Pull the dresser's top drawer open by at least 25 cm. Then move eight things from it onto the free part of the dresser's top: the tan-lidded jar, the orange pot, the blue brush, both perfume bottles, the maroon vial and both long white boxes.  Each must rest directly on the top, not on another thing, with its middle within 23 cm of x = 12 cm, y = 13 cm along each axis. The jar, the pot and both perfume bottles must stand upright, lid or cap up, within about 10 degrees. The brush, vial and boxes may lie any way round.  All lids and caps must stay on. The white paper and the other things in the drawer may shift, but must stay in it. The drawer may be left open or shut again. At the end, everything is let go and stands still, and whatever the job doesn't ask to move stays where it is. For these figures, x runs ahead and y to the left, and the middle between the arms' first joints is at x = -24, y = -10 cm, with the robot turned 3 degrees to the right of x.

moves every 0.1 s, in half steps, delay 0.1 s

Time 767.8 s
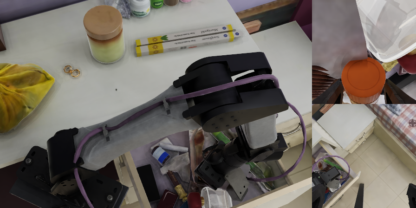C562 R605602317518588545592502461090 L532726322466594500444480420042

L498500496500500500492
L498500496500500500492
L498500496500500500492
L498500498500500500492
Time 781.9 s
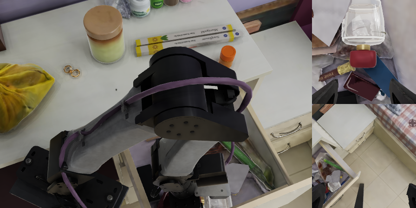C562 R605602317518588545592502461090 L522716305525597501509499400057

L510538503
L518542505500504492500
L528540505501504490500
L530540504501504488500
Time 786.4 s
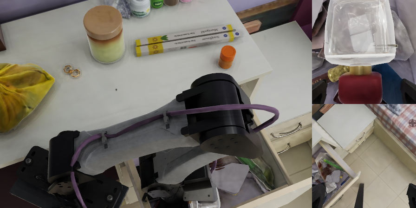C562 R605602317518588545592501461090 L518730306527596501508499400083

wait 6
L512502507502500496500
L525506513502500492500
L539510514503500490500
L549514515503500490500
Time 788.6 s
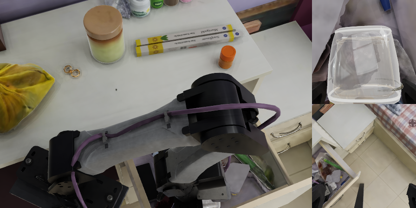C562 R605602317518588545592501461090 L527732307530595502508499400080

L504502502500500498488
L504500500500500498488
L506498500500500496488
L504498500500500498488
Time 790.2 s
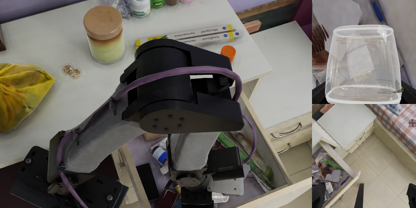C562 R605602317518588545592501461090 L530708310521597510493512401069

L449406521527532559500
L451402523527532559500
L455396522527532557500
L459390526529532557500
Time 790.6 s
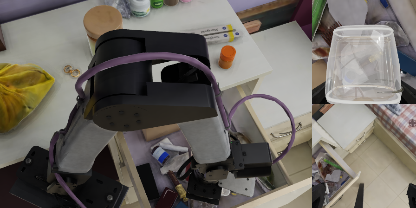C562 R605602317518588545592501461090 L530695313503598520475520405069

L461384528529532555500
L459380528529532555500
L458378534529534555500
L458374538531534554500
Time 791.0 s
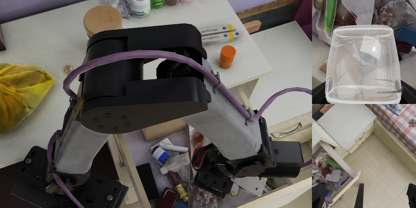C562 R605602317518588545592501461090 L531681316488594532457524413069

L459374550531534554500
L459376558533534554500
L458406546524526545500
L458434532518518535500
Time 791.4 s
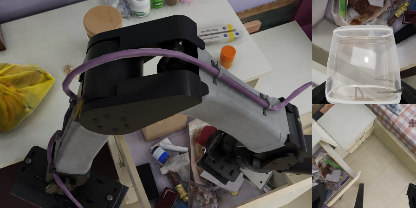C562 R605602317518588545592501461090 L532668322479587545441525424069

L457456520511510527500
L463464514509506522500
L471468512509502516500
L475470511509502514500
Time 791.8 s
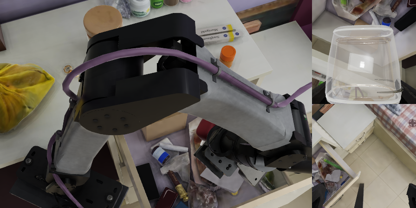C562 R605602317518588545592501461090 L529666323475584548436523426069

L476472509507500512500
L482476507504500508500
L486482503502500506500
L490488501
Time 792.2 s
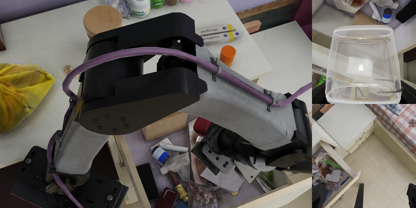C562 R605602317518588545592501461090 L527663324471581551434522428069

L496492500
L500496500
hold
hold
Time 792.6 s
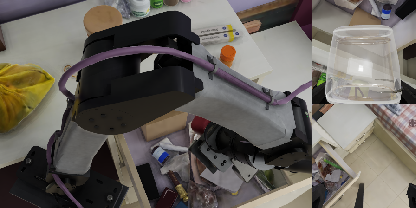C562 R605602317518588545592501461090 L526662324470581551434521428069

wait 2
L499498518502504504500
L496494536505508510500
L493488562511516519500
L492482581515524525500
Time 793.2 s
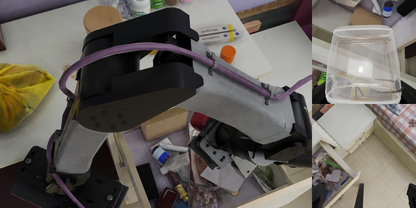C562 R605602317518588545592501461090 L526661328469579552433521429069

L494486568513524525500
L492488573514526529500
L494488576514528531500
L496492568513526527500
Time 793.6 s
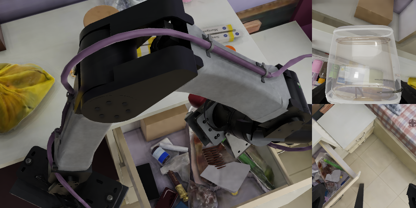C562 R605602317518588545592501461090 L523658340465572560425517437069

L498494576515528527500
L500496580516530531500
L500500568513526527500
L494504574516526531500
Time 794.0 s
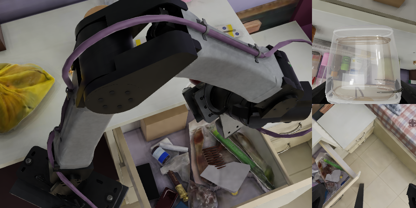C562 R605602317518588545592501461090 L523655351464564568417512445069

L494510572516528531500
L494512570516526529500
L497520562513522525500
L507526550513520519500
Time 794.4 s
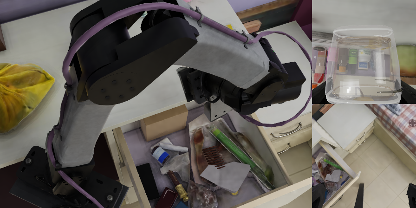C562 R605602317518588545592501461090 L520655361464557574411503454069

L510530540511516515500
L507530526509512512500
L505534518507508510500
L503536510504506508500
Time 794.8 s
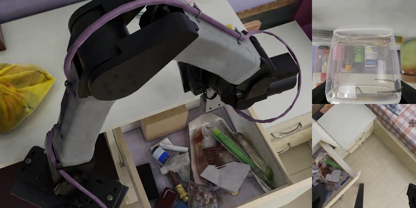C562 R605602317518588545592501461090 L521657365466553578409502459069

L502540506504504508500
L500542504504502508500
L498536504504502506500
L496534504504502506500
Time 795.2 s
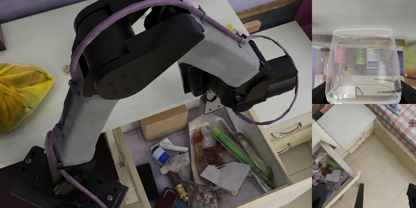C562 R605602317518588545592501461090 L522660366466553578408501460069

L496530502504502506500
L498530504504502506500
L496530504504502506500
L496528502504502506500
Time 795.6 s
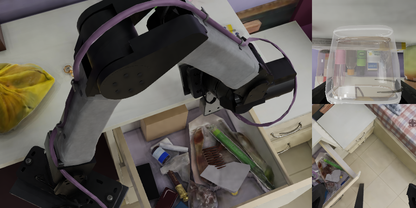C562 R605602317518588545592501461090 L522661366467553578408501460069

L494526502504502506500
L496522502504502506500
L496522502504502506500
L496522502504502508521
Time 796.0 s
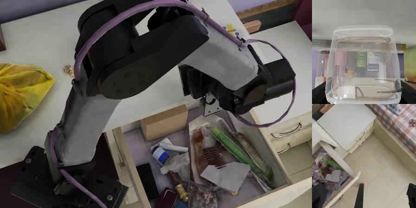C562 R605602317518588545592501461090 L522661366467552578408501460069

L496520502502500506521
L498512500502500504514
L500510498
L500510496
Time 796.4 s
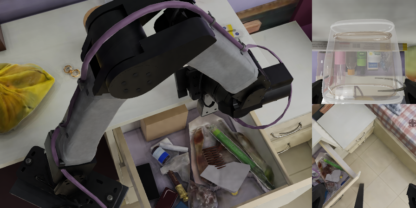C562 R605602317518588545592501461090 L521663367466549580408500461088

L500510496
L500508494
L500506496
L500504496
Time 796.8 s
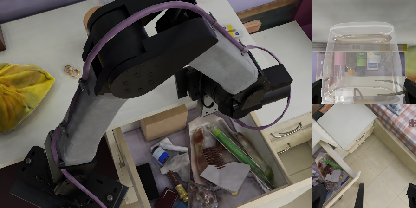C562 R605602317518588545592501461090 L521663367465549580408499461088

L500504496
L500504496
L500504498
hold
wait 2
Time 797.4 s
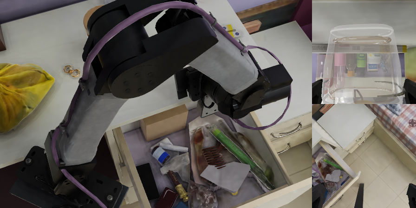C562 R605602317518588545592501461090 L521664366466550580408499461088

hold
hold
L507486480
L514472461
L525458441494500496500
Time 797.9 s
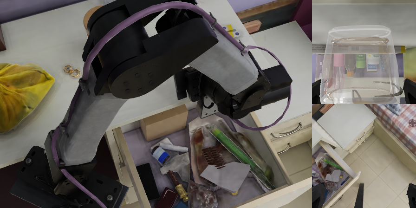C562 R605602317518588545592501461090 L521663364465550579408498460088

L532450430488498493500
L524448427483496491500
L510476425479492489500
L498506422475492487500
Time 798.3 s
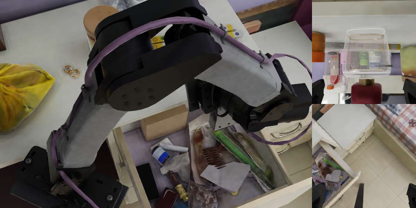C562 R605602317518588545592501461090 L528659353468556576408499462088

L492522424473490485500
L489542437471492483494
L485556447471492482494
L488568455471492480488
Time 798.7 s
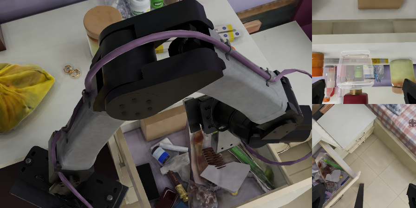C562 R605602317518588545592501461090 L524666343466567567409495459083

L500572458473492473488
L508574462472494469488
L510578463472494469488
L512582465470496470488
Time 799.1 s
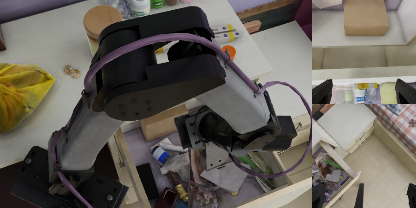C562 R605602317518588545592501461090 L520679337468577555411495455066

L516584465470496470488
L516586465470498472488
L512590467471498476488
L512592467471498476488
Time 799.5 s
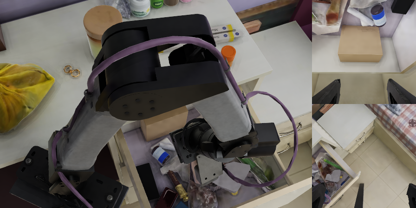C562 R605602317518588545592501461090 L518692332474586543412497453048

L512590469471498474488
L514590467471498474488
L516588469470498472491
L522582471472498471500
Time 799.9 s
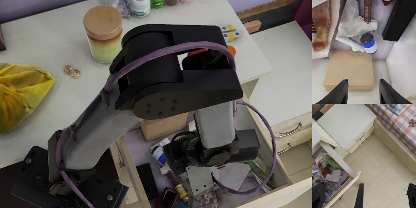C562 R605602317518588545592501461090 L514706327479593531413496451031

L527558479479500475500
L529548482483502477500
L529540484485502479500
L521540485487502483500
